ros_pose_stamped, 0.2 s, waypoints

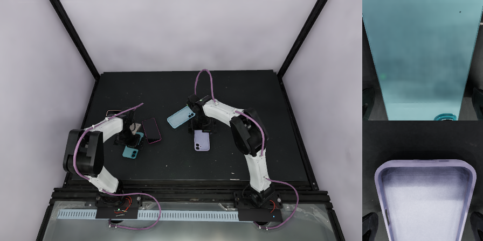R 326 -74 22, -1 0 -100, 0 -100 0, 93. L 252 280 14, -1 0 -100, -21 -98 0, 93. Camera -156 -1 940, 52 3 -86, 1 -100 -3
right_pose: {position: {x: 0.3260, y: -0.0739, z: 0.0216}, orientation: {x: -1.000, y: 0.002, z: 0.004, w: 0.001}}
right_gripper: {position: 0.0931}
left_pose: {position: {x: 0.2523, y: 0.2796, z: 0.0144}, orientation: {x: -0.994, y: 0.108, z: 0.003, w: 0.001}}
left_gripper: {position: 0.0927}

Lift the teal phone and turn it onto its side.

right_gripper: {position: 0.0934}
left_pose: {position: {x: 0.2523, y: 0.2798, z: 0.0143}, orientation: {x: -0.994, y: 0.107, z: 0.003, w: 0.001}}
left_gripper: {position: 0.0893}
